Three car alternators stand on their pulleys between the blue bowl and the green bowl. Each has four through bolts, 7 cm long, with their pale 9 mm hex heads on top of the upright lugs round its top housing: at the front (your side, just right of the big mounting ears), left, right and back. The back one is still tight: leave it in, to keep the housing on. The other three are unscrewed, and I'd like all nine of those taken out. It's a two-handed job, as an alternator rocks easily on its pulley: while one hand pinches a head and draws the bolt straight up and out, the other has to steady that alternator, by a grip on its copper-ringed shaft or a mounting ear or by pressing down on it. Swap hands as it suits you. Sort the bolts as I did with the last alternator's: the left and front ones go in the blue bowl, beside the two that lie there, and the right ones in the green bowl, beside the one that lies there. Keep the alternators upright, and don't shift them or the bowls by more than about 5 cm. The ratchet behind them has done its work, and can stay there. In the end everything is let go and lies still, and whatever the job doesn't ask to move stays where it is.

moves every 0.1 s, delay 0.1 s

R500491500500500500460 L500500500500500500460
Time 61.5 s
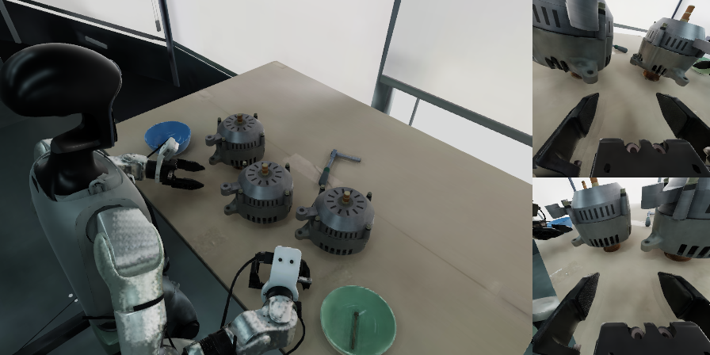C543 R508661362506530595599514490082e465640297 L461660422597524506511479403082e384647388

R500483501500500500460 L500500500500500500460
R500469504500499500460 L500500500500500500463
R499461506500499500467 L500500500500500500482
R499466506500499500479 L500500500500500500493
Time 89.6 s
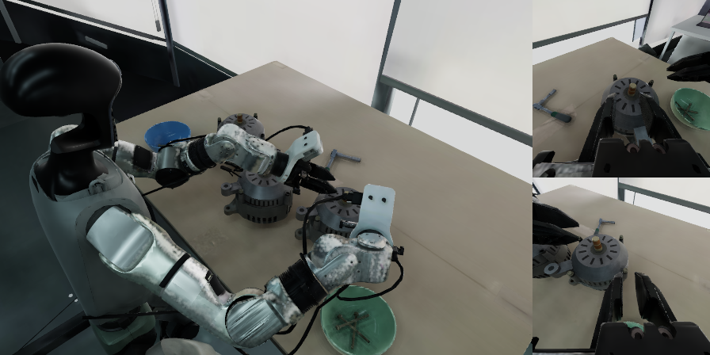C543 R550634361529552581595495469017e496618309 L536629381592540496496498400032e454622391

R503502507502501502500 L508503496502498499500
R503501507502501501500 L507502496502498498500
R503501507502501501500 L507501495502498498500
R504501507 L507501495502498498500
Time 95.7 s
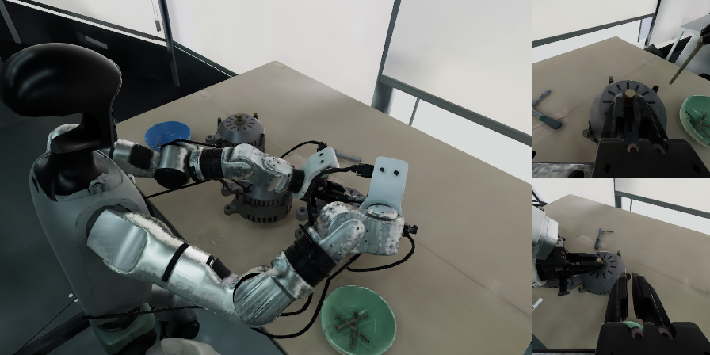C543 R551622361530554579594497466008e499611311 L544635379592539502502500400013e457616385

R485513474494496493493
R487514476493495491493
R488516476492495491493
R489517476491495490493
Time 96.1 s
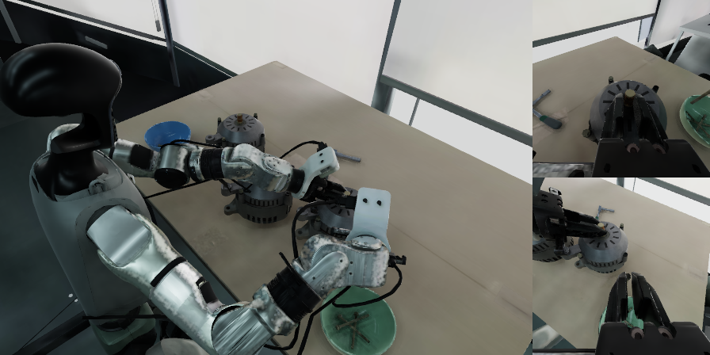C543 R545631351530561574595489471008e492614301 L544635379592539502502500400013e457616385

R490519475489495489493
R492520476488495488493
R493523476487495488493
R497514485492497491493
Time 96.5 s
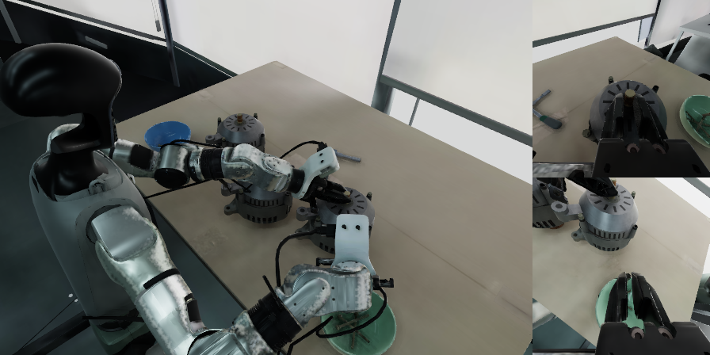C543 R540640342531568567595477480008e486616294 L544635379592539502502500400013e457616385

R498514487492497491493
R499515487491498491493
R497520484489498492493
R499511490493499494493
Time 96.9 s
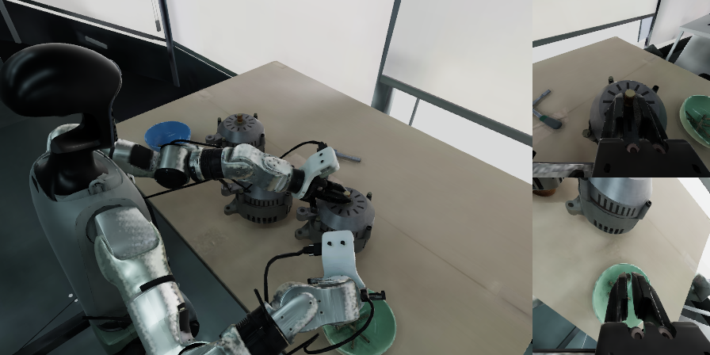C543 R539646337534572560593466487008e482618291 L544635379592539502502500400013e457616385

R500510493495499495493
R500512493495499496493
R500515492494499497493
R500513493494499497493
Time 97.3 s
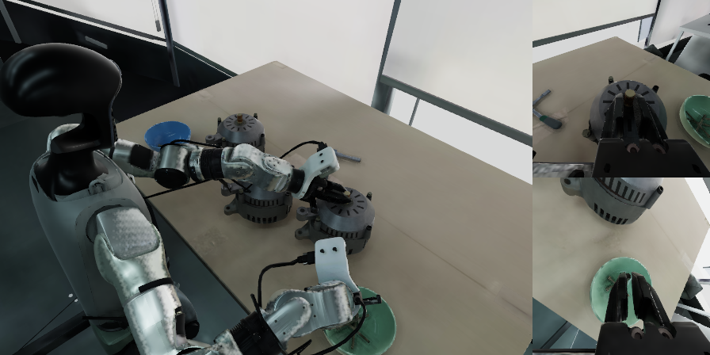C543 R538649336537574556591460492008e480619290 L544635379592539502502500400013e457616385

R500512494495500497493
R499512493495500498493
R499511493495500498493
R499510493495500498493
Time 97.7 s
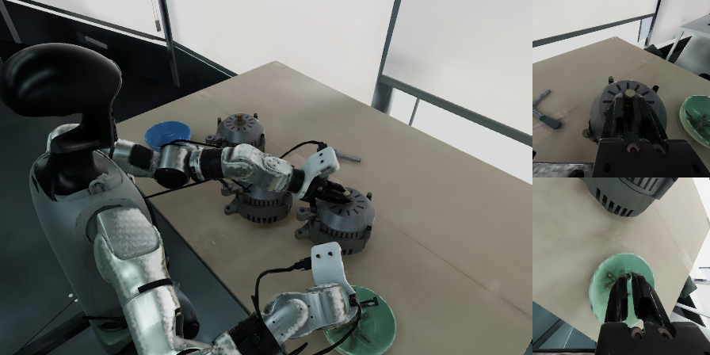C543 R538653335539575553590457495008e480619290 L544635379592539502502500400013e457616385

R499507494497500498515
R500505495498501499515
R500503496499501500512
R500503496
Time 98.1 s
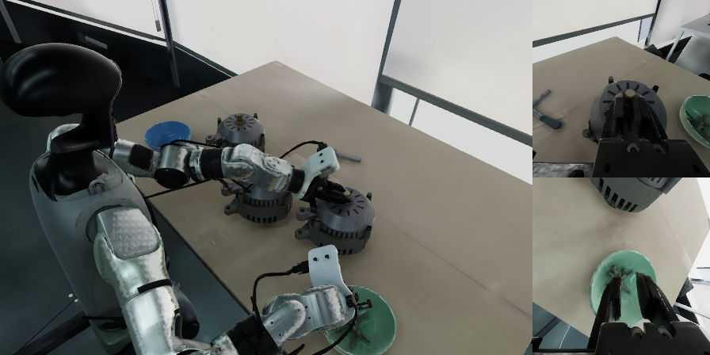C543 R538654335540576551589455498021e479619289 L544635379592539502502500400013e457616385

R500502496
R500502495
R501502496
R501500497
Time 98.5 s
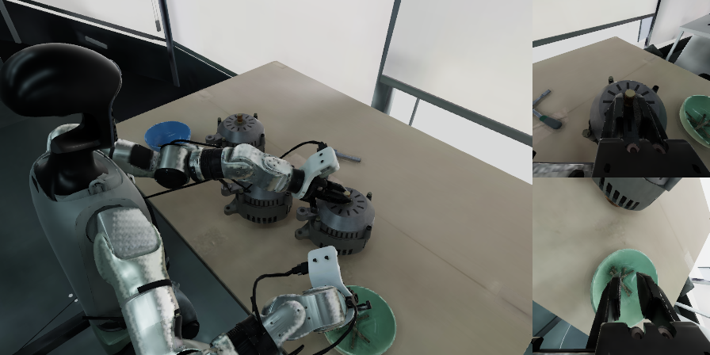C543 R538655334540577551589455498021e479619289 L544635379592539502502500400013e457616385

R501500498
hold
hold
R500492502 L500500500500500500520
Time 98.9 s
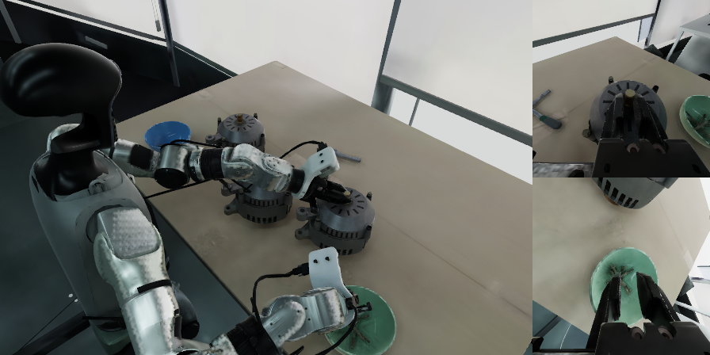C543 R538655334540577550589455497021e479619289 L544635379592539502502500400013e457616385

R501484505502500501500 L500500500500500500520
R501474515505499504500 L499494501500500501516
R501469524508498506500 L499487502
R500476520506498506500 L499487502
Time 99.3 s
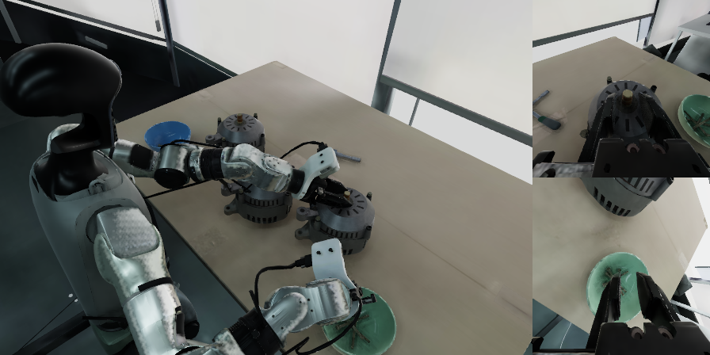C543 R539649336540575552589455496021e481617290 L544634378592539501500501400032e457616385

R499481522507498508510 L494479505500503501500
R499481527509497509510 L489472509500505503500
R500479534512496511506 L481468509500508504500
R499483533512496513500 L474474506500509506500
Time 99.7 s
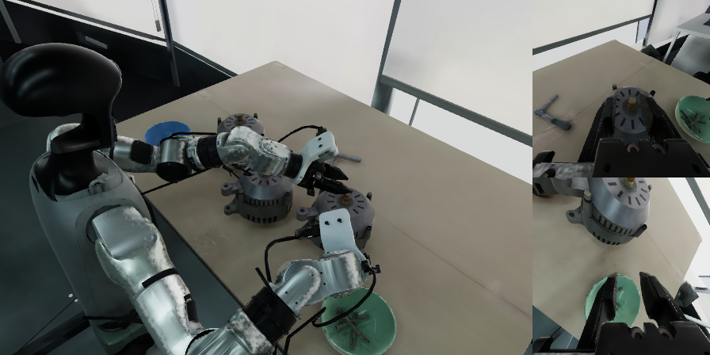C543 R540639346534571562592461495031e487615295 L541626381591541498497502400032e457614388

R499486534513496514500 L469482501500510505484
R500488534513495514500 L465494495500511506484
R500491536515495515500 L469507486500512507491
R500493536515494515500 L475514482501512507500
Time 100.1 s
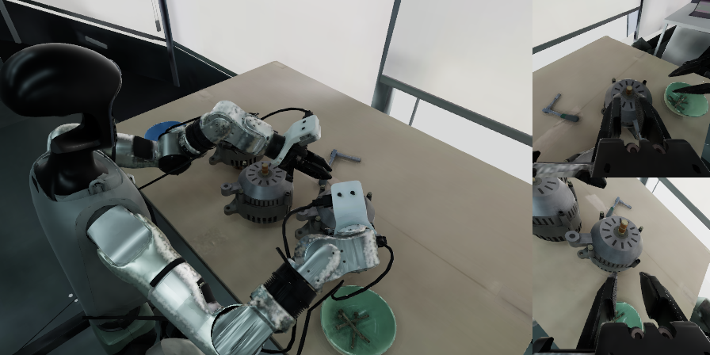C543 R542632359521563575596474494031e493614302 L531621381588546488485502401017e455616395

R498497524510496510500 L485514485500508505500
R499498522509496509500 L491516488500508504500
R499498522509496508500 L495517489500508504500
R499496526511495509500 L497518489500508505500
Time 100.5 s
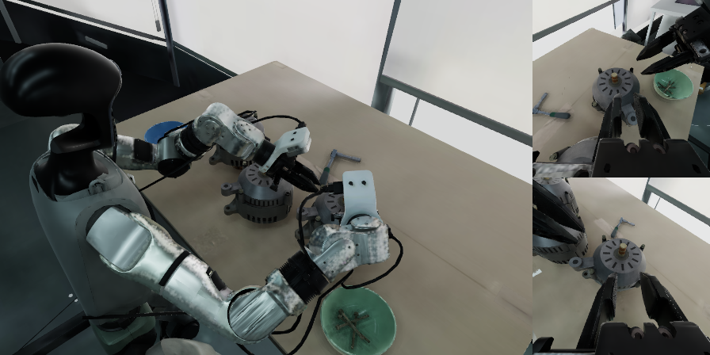C543 R542630368512554584599486495031e497616310 L526626375583551478474502404017e454619396

R499498517507496506500 L498513493500505504500
R498500514506497505500 L500513497500504504500
R498502512505497504500 L501511498500504503500
R497502512506496503500 L501512500500503503500
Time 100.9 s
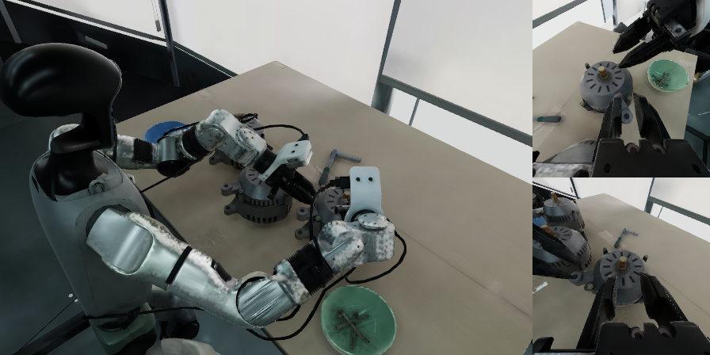C543 R543631373506547588600495496031e499617315 L525631372579555472466501406017e453619396

R497500511506496502500 L502508500500503501500
R497500510505496502500 L502507500500503501500
R497498511505497502500 L502508501500502502500
R498498511505497502500 L502508502500502502500
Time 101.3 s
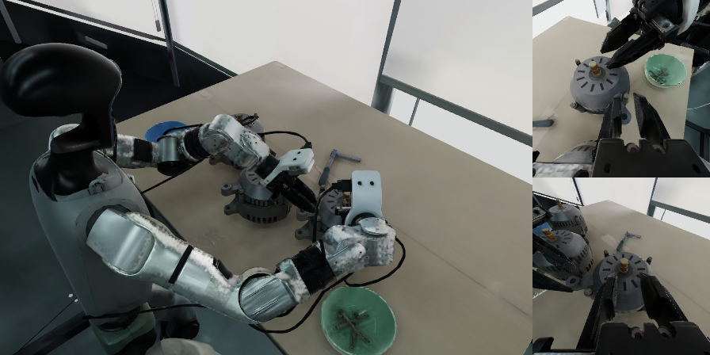C543 R543633375503542591600498498031e499619318 L525634370576557468460500408017e453619397

R497498510504497502500 L502505502
R497496507503497501500 L502501503
R497496505502497500500 L502499503
R496495505501497499500 L501499503
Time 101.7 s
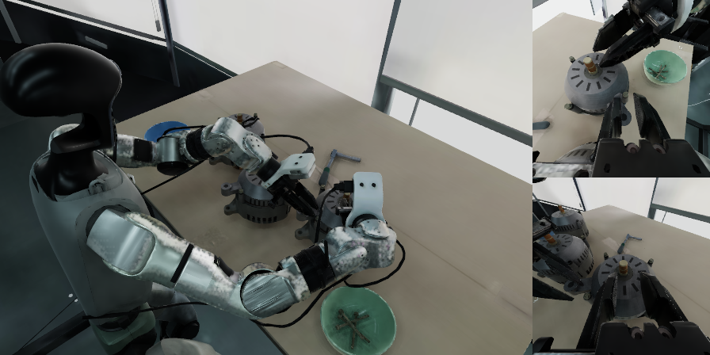C543 R543634377501539592600501498031e499619319 L525636370574558466458500409017e453619397

R496495505 L501499504
R496495505 L501499504
R498495504 L501498503
R498497502 L501499502
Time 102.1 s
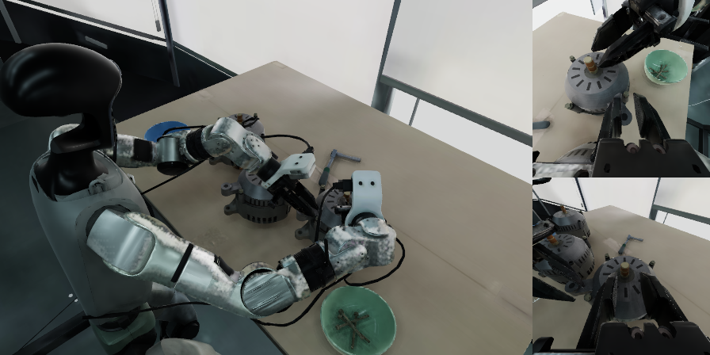C543 R543633378500539592600500500031e499619320 L525636370574558466459500409017e453619397

R499499501 L501499502
hold
hold
hold
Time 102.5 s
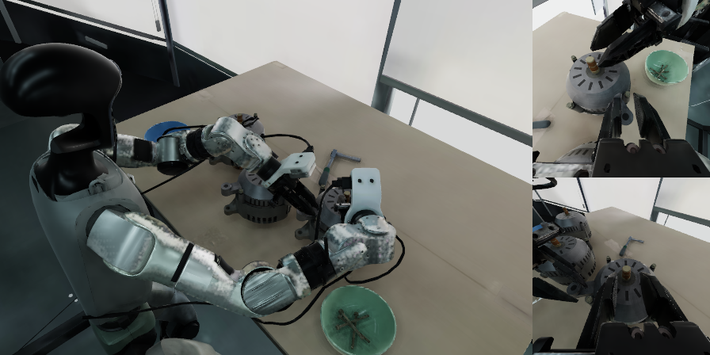C543 R542632378499538592600500501031e500619320 L525636371574558467459500409017e453619397

hold
R500502503 L502502499
R500504507 L504505498
R500505509 L504506497
R500504509 L504507496
R501503506 L502505497
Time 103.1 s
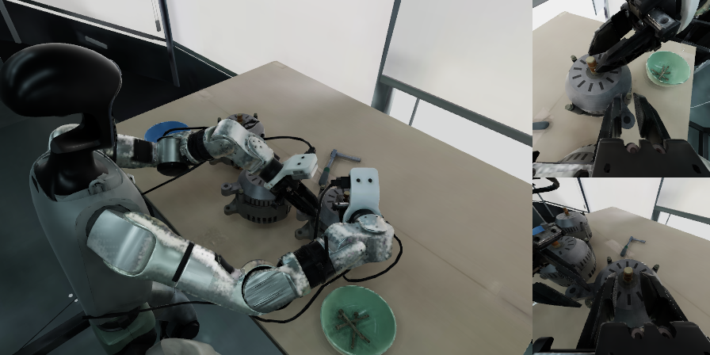C543 R542634380498538592600501502031e500619321 L527637371575558467460499408017e453619397

R501503505500501499491 L501507497
R501504504500500499491 L501507498
R500504503500500499494 L501509498
R500504502 L500508498
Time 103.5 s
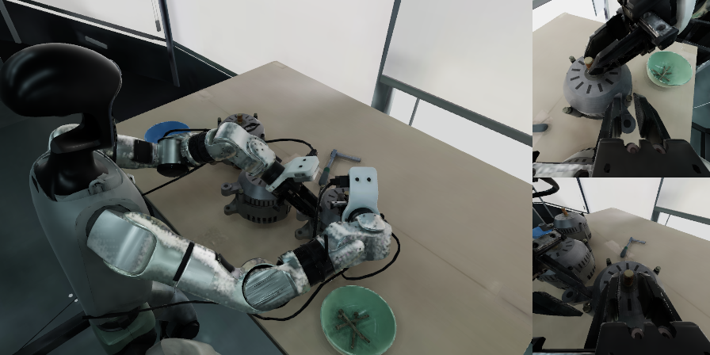C543 R542634382498537593600501501023e500620322 L528638370575557467460500408017e454619396

R500502501 L499506498
R500502501 L498505498
L498504498
L498504498
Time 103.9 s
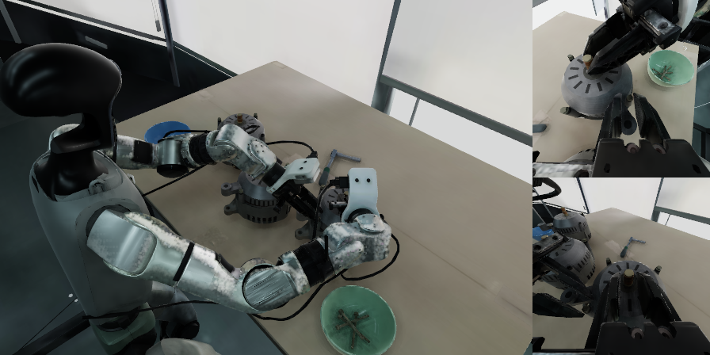C543 R541635382498537593600501501023e500620322 L528639370575557467460500408017e454620396

L499504498
L499503498
L499502499
hold
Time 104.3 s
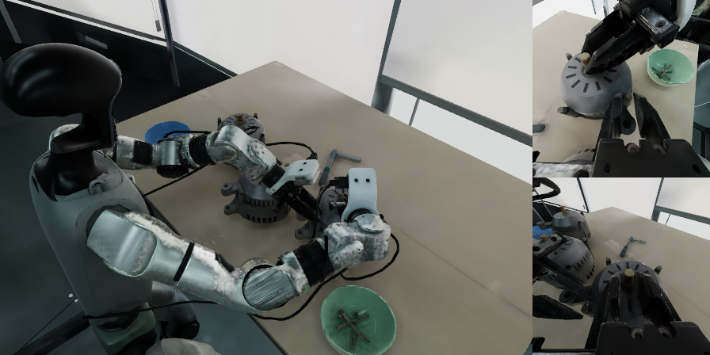C543 R542635382499538593600501501023e499620322 L528640370575558467459500409017e453620396

hold
hold
hold
R500500500500500500477 L500500500500500500484
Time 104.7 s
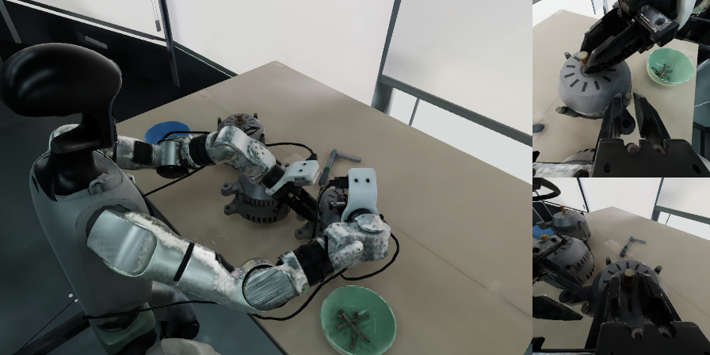C543 R542635382499538593600501501023e499620322 L527640370574558467459500409017e453620396

R500500500500500500477 L500500500500500500484
R500500500500500500487 L500500500500500500493
R500500500500500500487 L500500500500500500493
R500500500500500500487 L500500500500500500493
hold
L500491500
L500482500
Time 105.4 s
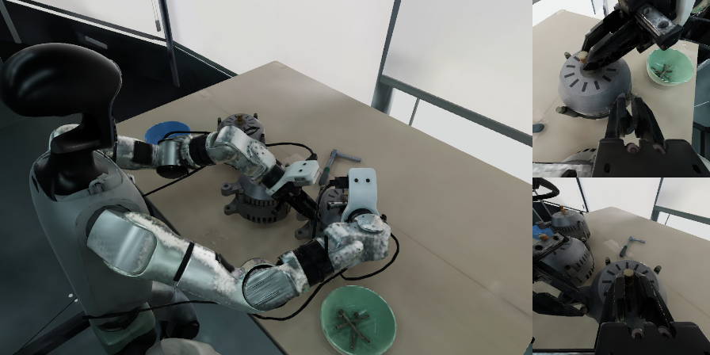C543 R542635382499538593600500501013e499620322 L527640370574558467459500409008e454619396

L500469500
L501461499
L500458500
L500459501
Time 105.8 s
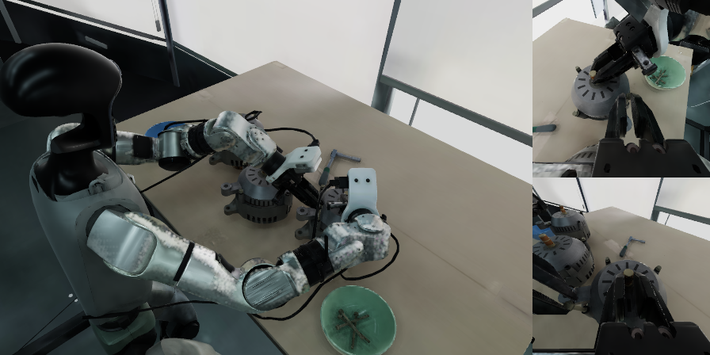C543 R542635382499538593600500501013e499620322 L528630370575558467459502409008e455613396

L497465509
L496470519
L492478530499499501493
L490482533500499501493
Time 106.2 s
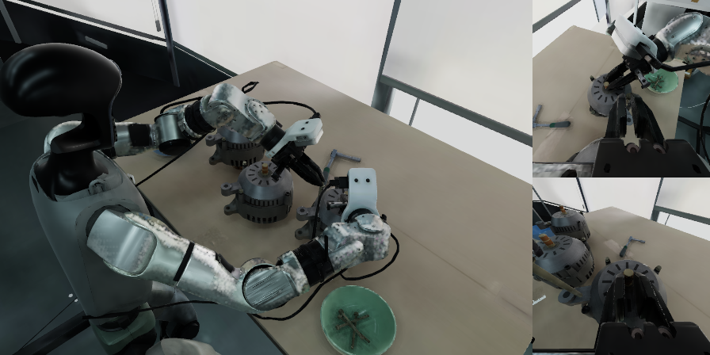C543 R542635382499538593600500501013e499620322 L527618374575558468460501409008e455604397

L488487536502499501493
L486487535
L485489535503500500493
L484490535503500500493
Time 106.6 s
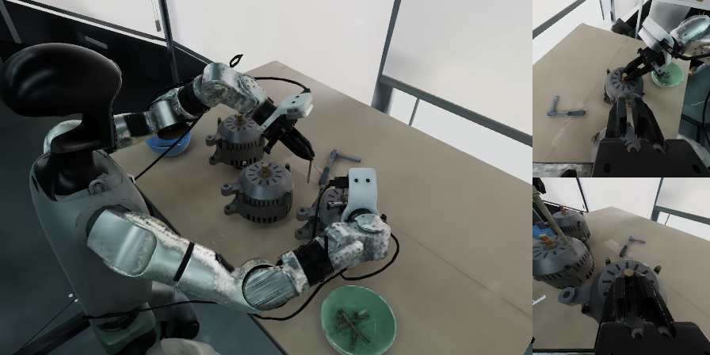C543 R542635382499538593600500501013e499620322 L523614387575560470461502408008e452601405

L482493534503500500493
L481495535503499500493
L480496534503499500493
L479496533503499501493
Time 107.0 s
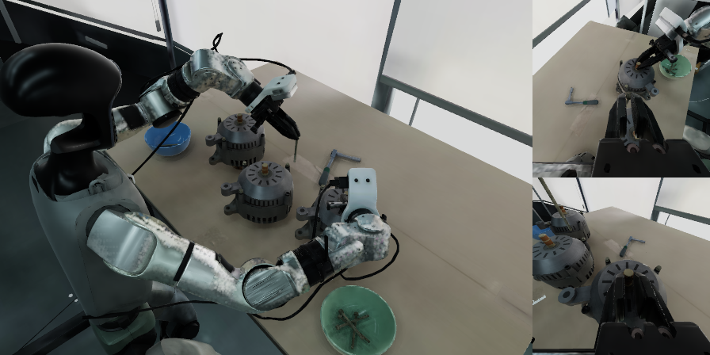C543 R542635382499538593600500501013e499620322 L516612400575561473462505407008e446599413

L479497534504499500493
L478498534504499500493
L477499533504499500493
L476498533504499500493
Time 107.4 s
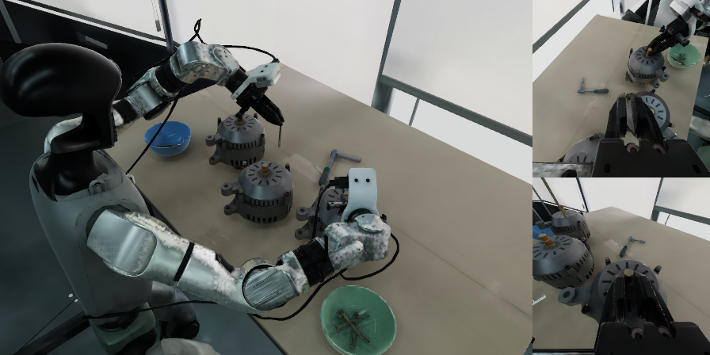C543 R542635382499538593600500501013e499620322 L508611412574563477464509407008e438599419

L475499532504499500493
L474500531504498500493
L473501530504498500493
L472501530504498499493
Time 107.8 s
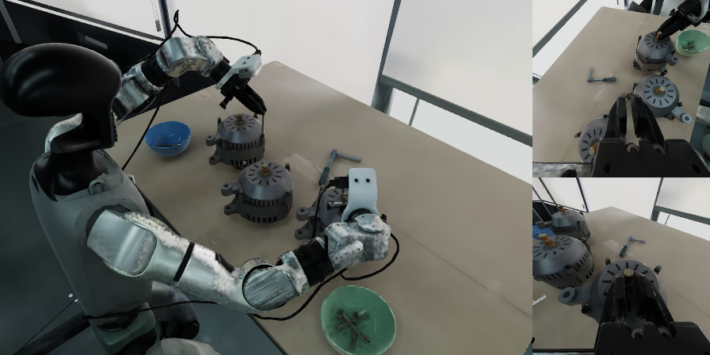C543 R542635382499538593600500501013e499620322 L499612423574565481465512407008e429599424

L471501529505498499493
L471501528505498499493
L470501526505499499493
L470502526505498499493
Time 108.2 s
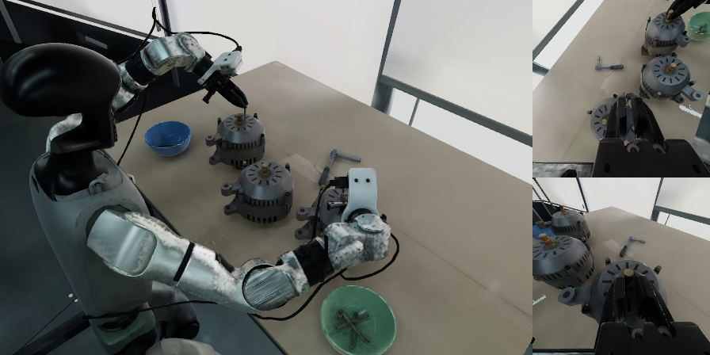C543 R542635382499538593600500501013e499620322 L488615433573567486467517407008e419600427

L469502526505498498493
L469501524505498498493
L468501523506498498493
L468501522506498498493
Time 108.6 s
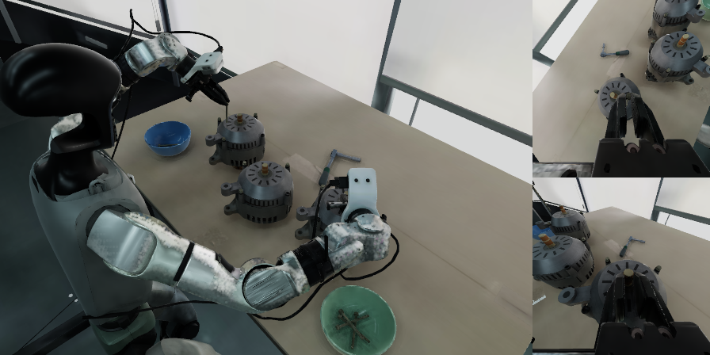C543 R542635382499538593600500501013e499620322 L476618442572569492469521407008e408602428

L468503521506498497493
L468503520506498497493
L468504518506498497493
L468502517507498496493
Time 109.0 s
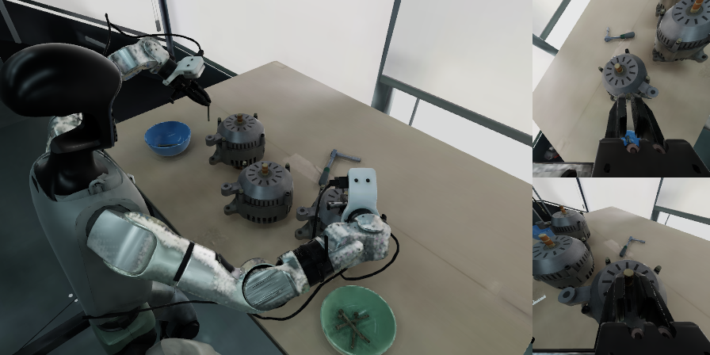C543 R542635382499538593600500501013e499620322 L464624449570571498471527408008e397603425

L468504516507498496493
L470503516508499495493
L472504514508499495493
L472504515509498495493
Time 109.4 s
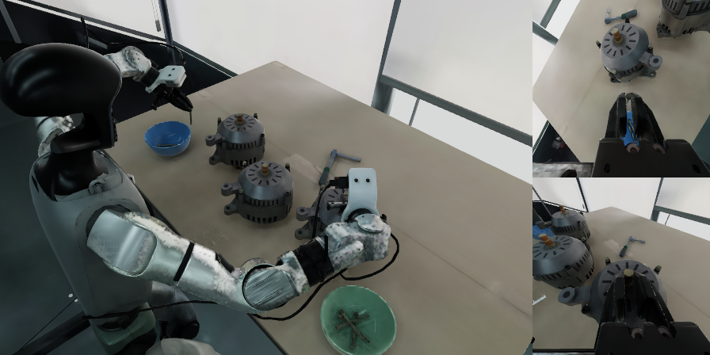C543 R542635382499538593600500501013e499620322 L451631454568573504472531409008e388599421

L475505514509497494493
L476509513509497494493
L476516512508497496493
L474521512509496498493
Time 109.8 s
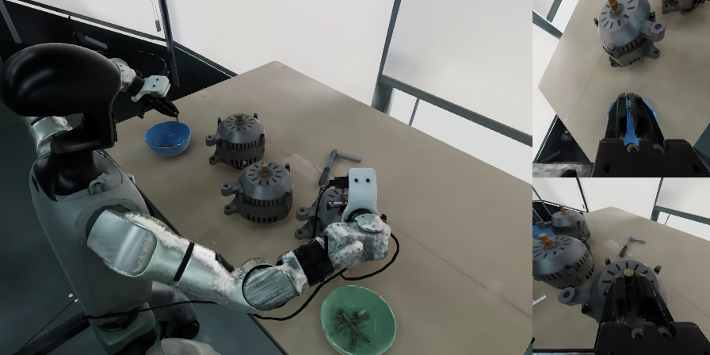C543 R542635382499538593600500501013e499620322 L441637457570571511474539411008e385592416

L476524512508496499493
L479522511508496500493
L484519510507496500493
L488511508506497501493
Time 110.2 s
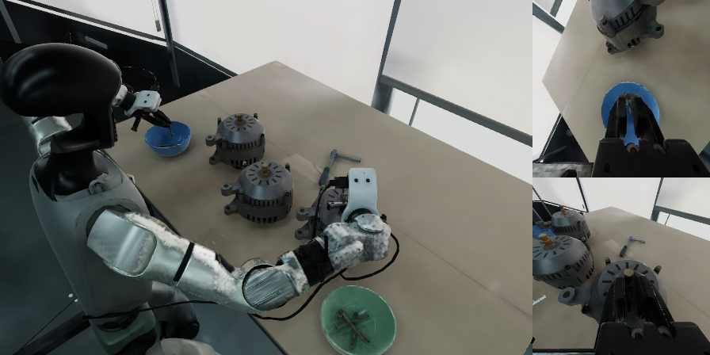C543 R542635382499538593600500501013e499620322 L435647458571568517478544413008e384592416

L491508508505497501493
L493508508505497501493
L493509508504497502493
L493508508504498502493
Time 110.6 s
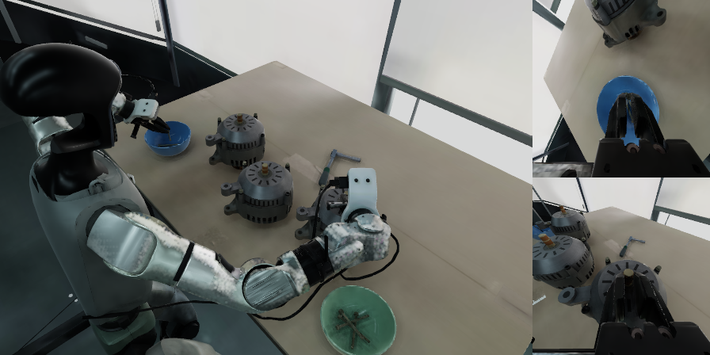C543 R542635382499538593600500501013e499620322 L433651458571568520479547414008e384594417

L493506508504498502493
L493505509505497502493
L493505508505497502493
L493506507504497501493
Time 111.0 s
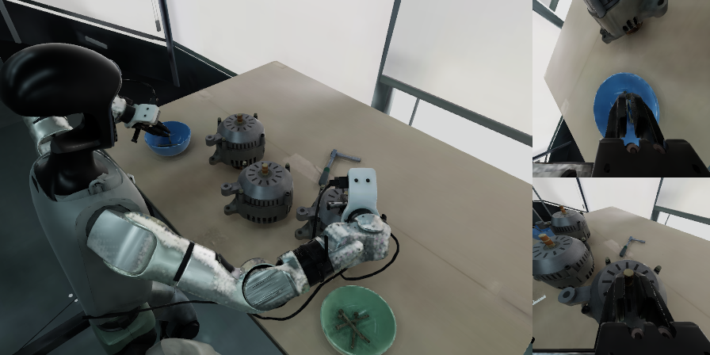C543 R542635382499538593600500501013e499620322 L433654459570567522479549416008e384596417

L493504507503498501515
L494500507502498501515
L494497508502498502512
L494497507502498502500
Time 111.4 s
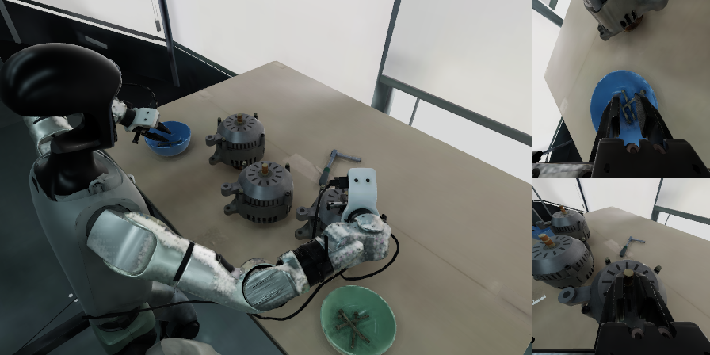C543 R542635382499538593600500501013e499620322 L433656458570567523480550416021e384597417

L495497508502498501500
L495496508503498501500
L497496507
L499497504
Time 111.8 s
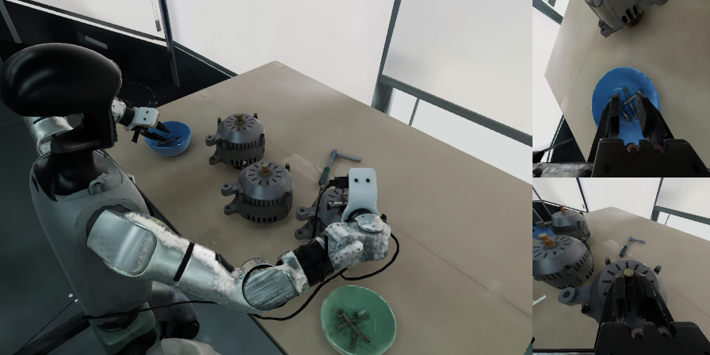C543 R542635382499538593600500501013e499620322 L432656459569568524480551416021e384597417

L500498502
hold
L504493500498500499500
L509486498496500499500
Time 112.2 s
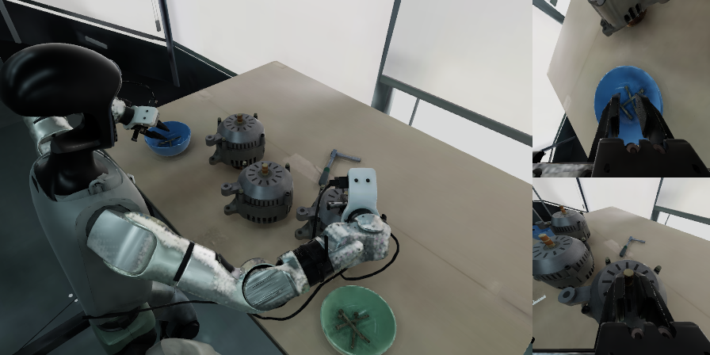C543 R542635382499538593600500501013e499620322 L431655460569568525480551416021e384596417

L519480495494499498500
L528478492493499497500
L534480488492499496495
L536481487492499497495
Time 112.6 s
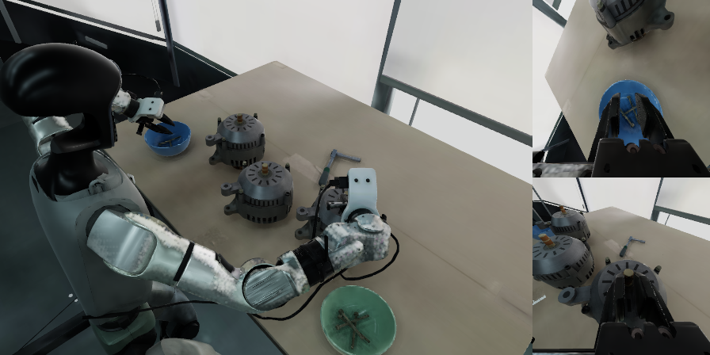C543 R542635382499538593600500501013e499620322 L438649459570568522482546413021e384594417

L536482486492500497500
L537483485493500498500
L536484485493499498500
L535484484494499498500
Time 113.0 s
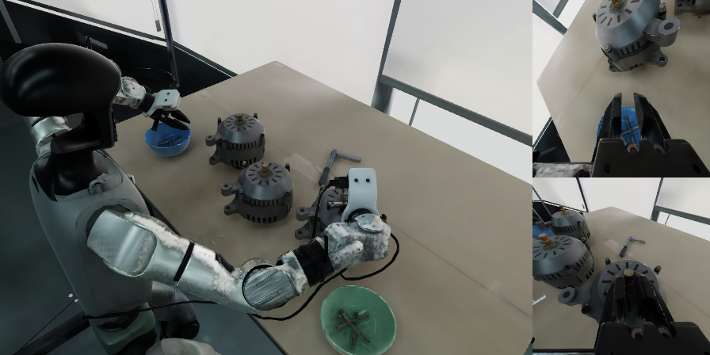C543 R542635382499538593600500501013e499620322 L450643454573567516485538409017e385597418

L533486484494499499500
L533486483495500499500
L533488483495500500500
L531489483495499500500
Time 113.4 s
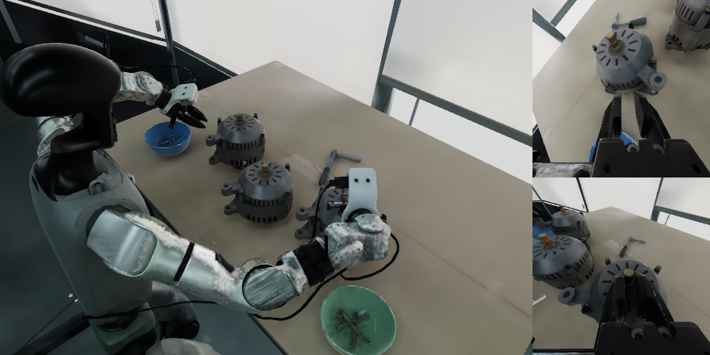C543 R542635382499538593600500501013e499620322 L463638448575565511487530406017e390604422

L531491482495499500500
L530493481495499500500
L532492480495499500500
L532491479495499500500
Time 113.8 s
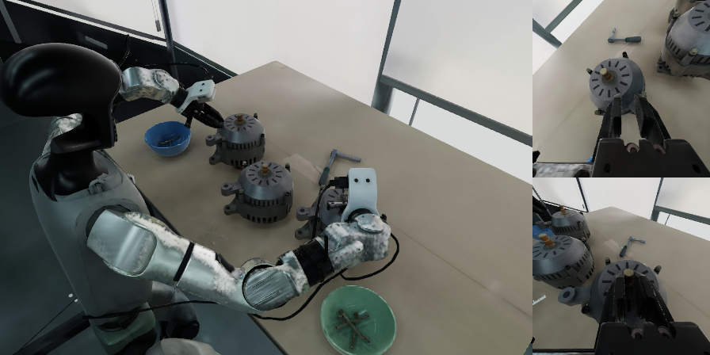C543 R542635382499538593600500501013e499620322 L475634441576564507488524404017e400609426

L531491479495499499500
L531491479496499499500
L532490477496500499500
L533488477497500498500
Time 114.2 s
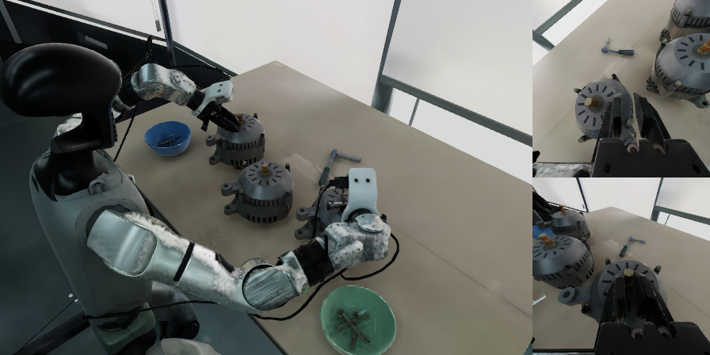C543 R542635382499538593600500501013e499620322 L486631434577564503489517402017e412611428

L531490477497499498500
L532489476497499497500
L532487475497500497500
L532487474497500497500
